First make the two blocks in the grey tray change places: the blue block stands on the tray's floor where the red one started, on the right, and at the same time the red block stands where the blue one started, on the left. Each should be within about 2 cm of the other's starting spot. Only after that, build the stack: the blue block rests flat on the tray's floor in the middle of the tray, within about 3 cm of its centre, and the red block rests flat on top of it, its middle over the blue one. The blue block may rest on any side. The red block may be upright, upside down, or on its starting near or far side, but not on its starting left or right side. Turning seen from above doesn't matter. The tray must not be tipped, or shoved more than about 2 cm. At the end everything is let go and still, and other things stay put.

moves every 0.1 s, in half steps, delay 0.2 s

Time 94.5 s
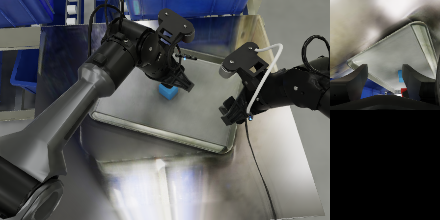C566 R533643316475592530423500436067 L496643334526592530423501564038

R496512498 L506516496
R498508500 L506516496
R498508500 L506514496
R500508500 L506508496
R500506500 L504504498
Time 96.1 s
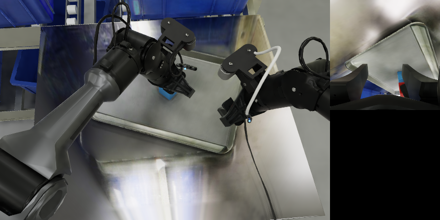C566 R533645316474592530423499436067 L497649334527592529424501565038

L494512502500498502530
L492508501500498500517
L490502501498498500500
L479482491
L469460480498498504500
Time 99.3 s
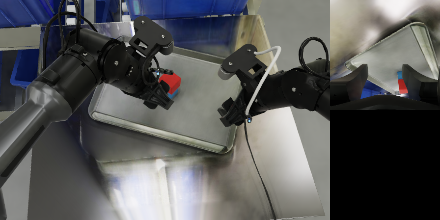C566 R533645316474592530423499436067 L486633320526592529424501565067

done
